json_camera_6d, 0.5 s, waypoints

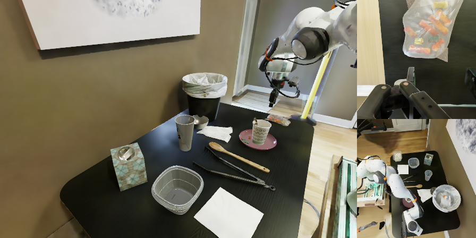R 604 -94 1110, 1 88 47, -62 38 -69, 66. Camera 566, -3 -88 -47
{"arm": {"position": [0.604, -0.094, 1.110], "rotation": [0.788, 0.278, -0.549, -0.615, 0.377, -0.692], "gripper": 0.066}}

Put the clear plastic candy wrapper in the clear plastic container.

{"arm": {"position": [0.589, -0.040, 1.180], "rotation": [0.772, 0.278, -0.572, -0.635, 0.380, -0.673], "gripper": 0.040}}
